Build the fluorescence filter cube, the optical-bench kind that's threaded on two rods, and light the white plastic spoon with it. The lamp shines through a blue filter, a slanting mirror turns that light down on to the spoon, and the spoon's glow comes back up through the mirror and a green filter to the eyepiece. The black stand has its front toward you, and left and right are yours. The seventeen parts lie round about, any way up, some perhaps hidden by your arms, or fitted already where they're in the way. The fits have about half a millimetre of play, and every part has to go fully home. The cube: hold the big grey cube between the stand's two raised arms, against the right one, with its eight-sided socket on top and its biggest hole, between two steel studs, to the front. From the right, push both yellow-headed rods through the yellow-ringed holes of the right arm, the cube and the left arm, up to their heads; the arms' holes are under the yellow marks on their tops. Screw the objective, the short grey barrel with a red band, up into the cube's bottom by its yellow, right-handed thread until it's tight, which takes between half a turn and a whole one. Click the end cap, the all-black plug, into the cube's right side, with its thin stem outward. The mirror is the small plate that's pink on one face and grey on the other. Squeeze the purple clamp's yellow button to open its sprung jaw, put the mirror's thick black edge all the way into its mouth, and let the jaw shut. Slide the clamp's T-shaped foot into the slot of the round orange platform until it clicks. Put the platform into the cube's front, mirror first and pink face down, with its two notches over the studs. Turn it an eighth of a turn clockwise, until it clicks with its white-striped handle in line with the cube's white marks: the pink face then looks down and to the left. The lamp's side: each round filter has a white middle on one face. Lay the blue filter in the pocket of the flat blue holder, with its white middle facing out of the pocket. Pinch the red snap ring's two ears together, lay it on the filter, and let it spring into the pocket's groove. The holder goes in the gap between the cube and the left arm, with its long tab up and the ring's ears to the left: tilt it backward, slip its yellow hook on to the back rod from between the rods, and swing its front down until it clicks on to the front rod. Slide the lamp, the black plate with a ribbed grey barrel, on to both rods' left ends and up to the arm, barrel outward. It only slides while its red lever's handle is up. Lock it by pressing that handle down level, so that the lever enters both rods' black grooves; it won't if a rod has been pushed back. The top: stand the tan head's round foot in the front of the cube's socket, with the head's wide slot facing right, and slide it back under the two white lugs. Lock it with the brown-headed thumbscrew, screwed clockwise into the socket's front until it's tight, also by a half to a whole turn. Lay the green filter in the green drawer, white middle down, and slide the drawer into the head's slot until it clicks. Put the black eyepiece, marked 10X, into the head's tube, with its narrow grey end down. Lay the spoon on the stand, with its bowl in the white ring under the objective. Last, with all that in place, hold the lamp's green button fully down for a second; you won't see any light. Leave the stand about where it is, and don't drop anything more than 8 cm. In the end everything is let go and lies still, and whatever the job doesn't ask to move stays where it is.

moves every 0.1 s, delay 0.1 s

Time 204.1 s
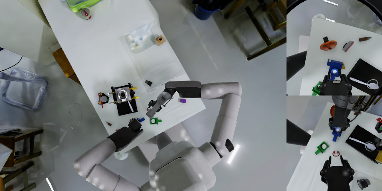C587 R518813244467587462425501566037e617733267 L491822220500600501430499572035e442704184

L499502500
L500502500
hold
L500500499e497503497
L500498499e497503497
L500498500
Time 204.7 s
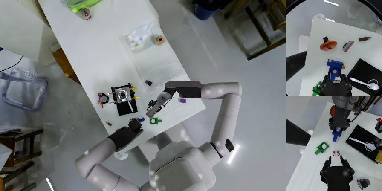C587 R518813244467587462425501566037e617733267 L491822220500600501430500572035e442705184

L500500500
L500500500
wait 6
L500500500500500500514
L500500500500500500508
L500500500500500500506
hold
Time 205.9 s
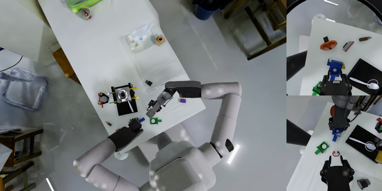C587 R518813244467587462425501566037e617733267 L491822220500600501430500572043e442705184

hold
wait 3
L495486499
L491471497
L489466499
R498503499504499497500 L480475496
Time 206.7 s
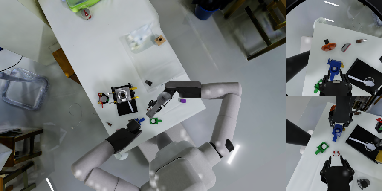C587 R518813244467587462425501566037e617733268 L489815218501600500431500572043e440701180

R495506498508498494500 L471483492
R492505494509496493500 L465486489e491481471
R494502495506497496500 L478491493e496487482
R494504495505497496500 L477491494
R494509496507498494500 L473489490
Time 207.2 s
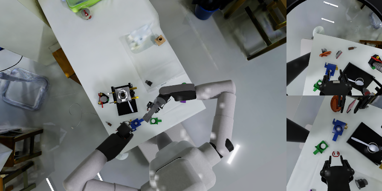C587 R517816243477593472423500564037e609733270 L477807215501600501431500572043e436692168

R493509494508497494500 L468488490
R495506496505497496500 L478491493e493500476
R496506498 L482493495500499500527e493505478
R497507500 L486494495500499499527
R498508499 L485494495500499500517
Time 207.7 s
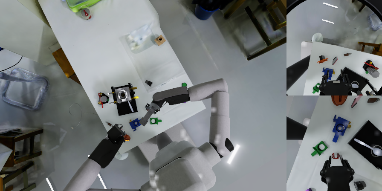C587 R515820242484597479421501562037e601734271 L465803211501600501431500572059e434690157

R499507497 L486494496
R499506498 L489495497e495508484
R499505498 L491497498e494512485
R499504499 L495499498
R499504499 L494498498
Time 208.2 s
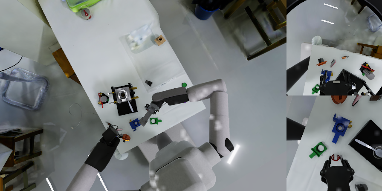C587 R514823241485597479421501562037e600736271 L459801210500600501431500572068e432692151

R499504499 L493497498
R500504498 L493497498e497507489
R500502499 L495499498e496510490
R499501499501500500463
R499501500501500500463
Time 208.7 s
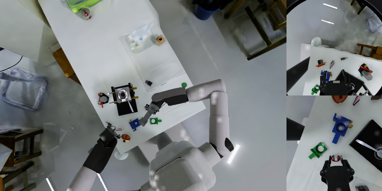C587 R514824241485597479421501562031e599736271 L457799209500600501430499572068e431693147

R500500499500500500476
R500500499500500500490
R500500499500500500490
R500500499500500500490
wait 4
R496480497
R493461493
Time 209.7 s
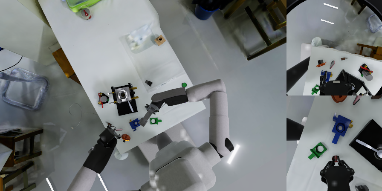C587 R514824240485597480421501562011e598736271 L457800209500600501430500572068e431694147

R480467487501497502490
R473487480501496501490
R473497476500496500490
R473498476500496500490
R473498476501497500490
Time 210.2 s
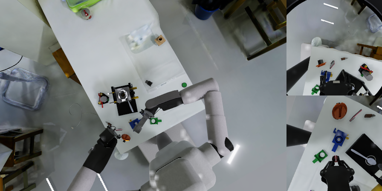C587 R505815231486597479419501558011e588735271 L457800209500600501430500572068e431694147

R475498477501497500490
R484498486
R487499489
R487499490500499500490
R487499488
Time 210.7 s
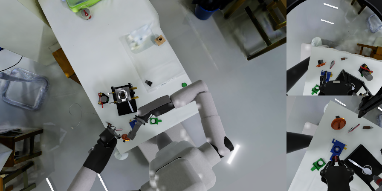C587 R496814223487597480417500555011e576736269 L457800209500600501430500572068e431694147

R490499491500499500490
R492499493
R493499494500499500490
R493500495
R494500495
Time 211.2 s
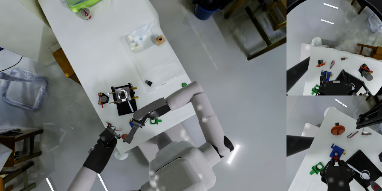C587 R491814218488597480416500553011e570737267 L457800209500600501430500572068e431694147

R494500496500499499490e491495498
R495500496e491494499
R495499500
R498499502
R499499502
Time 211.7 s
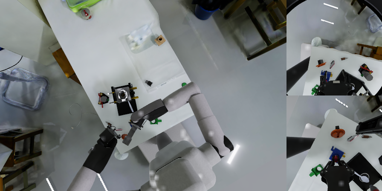C587 R490814216489597479415501552011e567736266 L457800209500600501430500572068e431694147

R499499502
R499499502
R499499502
R499499502
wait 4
R500504501
R501508501499500501490
R502510500
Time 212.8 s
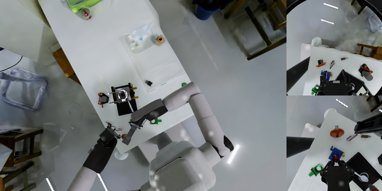C587 R489815217488597479415501553011e567736266 L457800209500600501430500572069e431694147

R503510500
R502509500
R502509500499500499490
R502509500
R501506499
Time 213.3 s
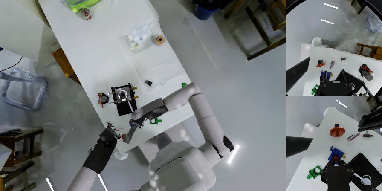C587 R489818217488597478415501553011e568738266 L457800209500600501430500572069e431694147

R501503498
R501501498
R501501498
R501501498
R501501499
R501501499
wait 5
R500504499
R500507499
R500506500
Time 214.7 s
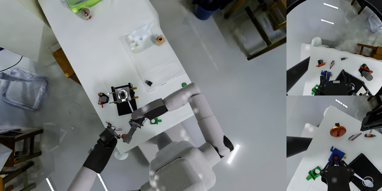C587 R490820217488597478415502552011e568739266 L457800209500600501430500572069e431694147

R499505500
R499507500
R500505499
R500500500
hold
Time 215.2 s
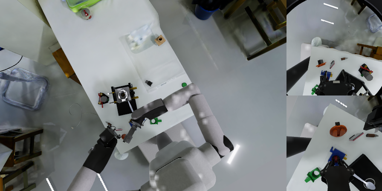C587 R490822217488597478415502552011e568740265 L457800209500600501430500572069e431694147

hold
hold
R500500500500500500516
R500500500500500500516
R500500500500500500513
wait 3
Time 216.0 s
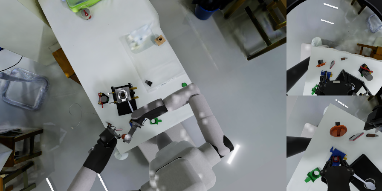C587 R490822217488597478415502552025e568739265 L457800209500600501430500572069e431694147

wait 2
L500499500
R499485502
R499470503499501501500
R496461505 Le498506497
R497474505 Le498507496
R498475511498501504500
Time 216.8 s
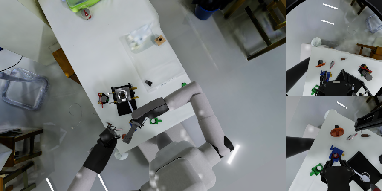C587 R490812217488597477415502553025e570735267 L456799209500600501430499572069e431694146

R501471517495503505500
R500467523495504505500
R499478516497503504500
R499477515497503504500
R500471516495503505500e519487506
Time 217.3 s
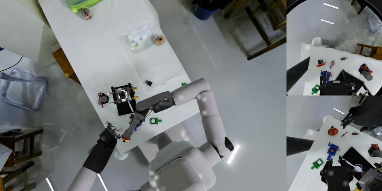C587 R490800224480594471418500557025e578731271 L457799209500600501430500572069e431695146

R498466522495504506500
R498477518498503504500
R497477515497502504511
R497471515495502505511
R495466521495504506507
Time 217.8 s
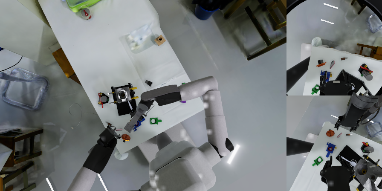C587 R490787231472589464420499560032e586727273 L457799209500600501430500572069e431695146

R496477516497503504500
R495477514497503504500 L511504504500503500500
R494470514495504505500 L522508507500505500500
R491464519494505506500 L528511508500506500500
R494476514496503504500e506488502 L519508505500504500500
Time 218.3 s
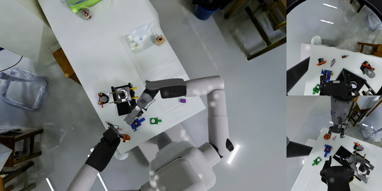C587 R487774238463583458424498565036e591724274 L462801211500600501433499574069e431697150

R492477513497503504500e504487502 L520507505499505500500
R490472515496503505500 L524508507499506500500
R488465517495504506500 L528510509500506500500
R492476512497503504500 L518507506500504500500e507496522
R491476510497503504500 L519507505499504499500e509492525
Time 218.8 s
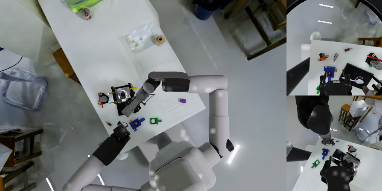C587 R483760244454576454428498569036e593720274 L473805214500600501440500580069e432700161

R488471511495503505500 L519508508500505501500
R485466513495503506500e496488501 L524510509500506501500
R489476508497502504500e497488501 L519507505499505500500
R491481508498502503500 L515506505500504500500e511493521
R491482506497502503500 L514506506500503500500e512490521
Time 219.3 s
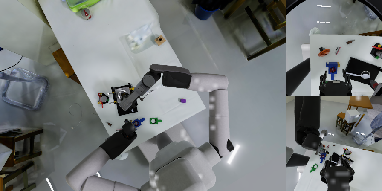C587 R478748249447569451431498572036e592717274 L483809217500600500447500585069e436700172

R491482506498502503500 L510505505500503501500
R493485504498501503500 L508504504500502501500
R494488503 L508503503
R495490503499501502500e499492500 L508502503500502500500e509492512
R496490502e500491500 L506502503e510489512
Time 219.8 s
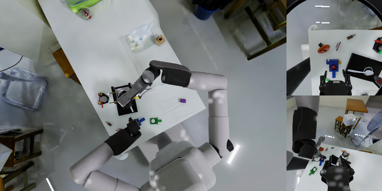C587 R474742251443565449433499574036e590716274 L489811219500600500450500587069e440699179

R497493504500501501500 L502502503
R497492503 L503502503500501501500
R497492502499500501500 L504502502
R497492501 L504502502
R498495501 L502501501e504495504
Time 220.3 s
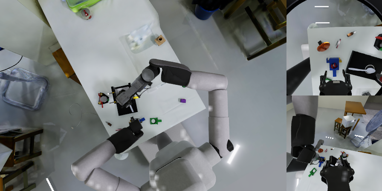C587 R473739252441563449434499575036e590714274 L491812219500600500452500588069e443697183

R499497499 Le504494503
R500498499 L498500501
R500498499
R500498500
R499498500
R499498500
R500498500
R500498500
R500498500
R500498499
R500498499
R500498500
R500498500
R500498500
R500498500
R500498500
R500498500
R500498500
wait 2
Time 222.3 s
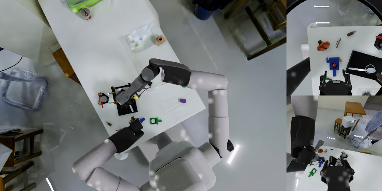C587 R473738252441563449434498575036e589714274 L491812220500600500452500588069e444696184

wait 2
L500510500
L500519499
L500522497499499500500
L501518497
L501512498
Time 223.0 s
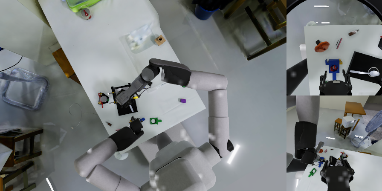C587 R473738252441563449434498575036e589714274 L491818220499600500451500587069e444700186

L501510498
L500509500
L500509499
L500508499
L501508499
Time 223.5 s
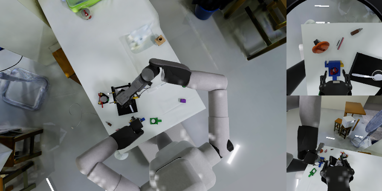C587 R473738252441563449434498575036e589714274 L491823220499600500451500587069e445704187

L501508499
L500506499
L500503499500500500460e497506497
L500501500500500500460e497505497
L501500499500500499460
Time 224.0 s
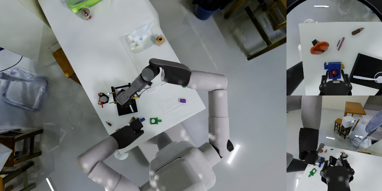C587 R473738252441563449434498575036e589714274 L491825220499600500451500587055e445706188

L501500499500500499460
L501500500500500499460
L501500500500500500460
L502500499
L501501499
